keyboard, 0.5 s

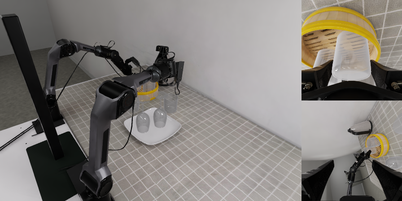R 41 360 886, -11 28 95, -10 95 -29, 99. L -103 580 1153, 52 82 25, -43 0 90, 76. Camera 684, 0 54 84, 100 -1 0

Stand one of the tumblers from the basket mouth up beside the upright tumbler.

L> a9 r62 s10 k3 q2 l2 x6
